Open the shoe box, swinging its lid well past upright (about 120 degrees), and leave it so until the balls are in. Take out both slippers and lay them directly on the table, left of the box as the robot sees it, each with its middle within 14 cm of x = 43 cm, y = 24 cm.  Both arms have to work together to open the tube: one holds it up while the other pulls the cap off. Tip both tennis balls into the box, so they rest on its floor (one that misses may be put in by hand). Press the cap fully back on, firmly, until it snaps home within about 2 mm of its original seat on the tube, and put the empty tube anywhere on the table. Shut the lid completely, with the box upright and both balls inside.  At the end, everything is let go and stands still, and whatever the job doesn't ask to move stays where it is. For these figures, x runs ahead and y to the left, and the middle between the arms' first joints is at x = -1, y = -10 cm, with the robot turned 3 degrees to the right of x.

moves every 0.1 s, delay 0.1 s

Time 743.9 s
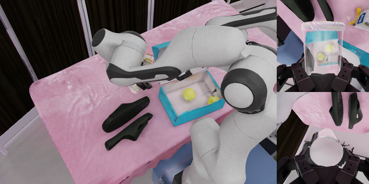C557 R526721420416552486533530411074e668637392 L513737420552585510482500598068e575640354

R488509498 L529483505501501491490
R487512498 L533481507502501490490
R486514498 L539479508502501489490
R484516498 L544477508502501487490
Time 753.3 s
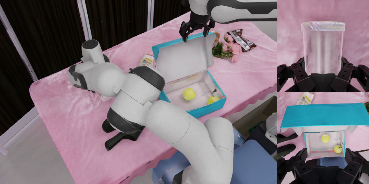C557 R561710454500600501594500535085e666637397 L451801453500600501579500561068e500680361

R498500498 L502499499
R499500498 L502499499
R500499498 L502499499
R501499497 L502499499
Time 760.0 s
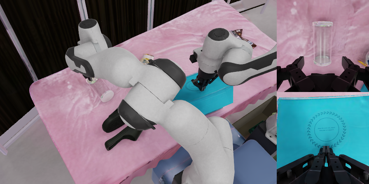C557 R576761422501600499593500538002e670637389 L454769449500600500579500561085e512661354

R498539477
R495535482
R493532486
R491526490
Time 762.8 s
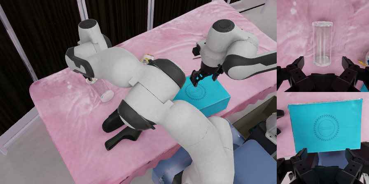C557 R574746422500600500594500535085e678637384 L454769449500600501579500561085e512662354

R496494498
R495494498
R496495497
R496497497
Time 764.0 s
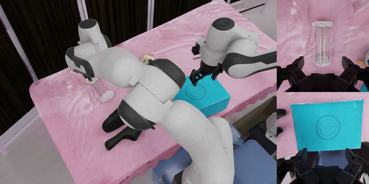C557 R573744422499600500593501536085e678637385 L454769449500600501579500561085e512662354

hold
hold
hold
hold
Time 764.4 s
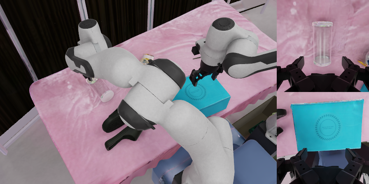C557 R573744422499600500593501536085e678637385 L454769449500600500579500561085e512662354

hold
hold
hold
hold
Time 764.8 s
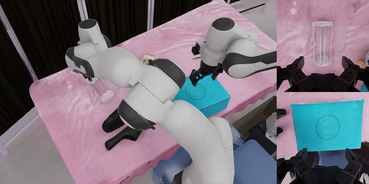C557 R573744421499600499593501536085e678637385 L454769449500600500579500561085e512662354

hold
hold
hold
hold
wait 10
done
